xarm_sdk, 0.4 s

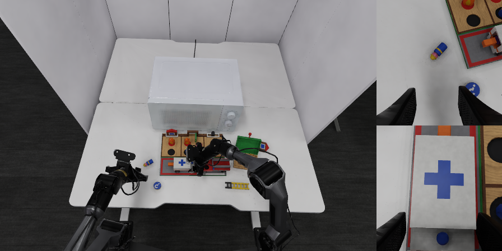R 315 19 55, -2 50 -87, 100 3 0, 70. L 226 259 193, 52 -12 -84, -21 -98 0, 42. Camera -93 47 1073, 52 -1 -85, 2 -100 2
right.set_servo_cartesian([315.2, 18.7, 54.8, -179.7, -30.0, 91.8])
right.set_gripper_position(599)
left.set_servo_cartesian([226.1, 259.5, 193.3, 179.8, -32.5, -12.3])
left.set_gripper_position(355)

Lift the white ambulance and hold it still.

right.set_servo_cartesian([315.3, 18.5, 54.5, -179.8, -29.9, 91.7])
right.set_gripper_position(358)
left.set_servo_cartesian([226.2, 259.4, 193.4, 179.7, -32.5, -12.2])
left.set_gripper_position(258)
